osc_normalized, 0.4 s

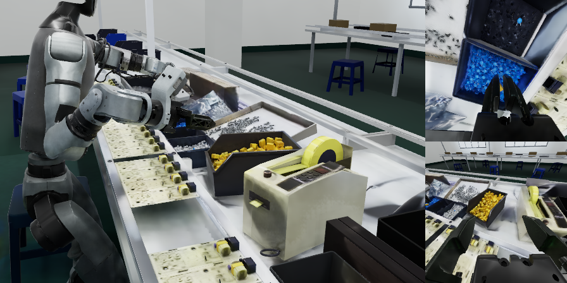R 238 -271 234, 87 40 -30, 41 -91 -4, 82. L 302 273 71, 5 -17 -98, -93 -37 1, 7. Camera 20 -1056 467, 29 90 -33, 95 -31 0

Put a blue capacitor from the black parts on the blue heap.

[0.000, 0.000, 0.000, 0.000, 0.000, 0.000, -1.00, -0.003, 0.021, -0.047, -0.019, -0.001, 0.004, 1.00]
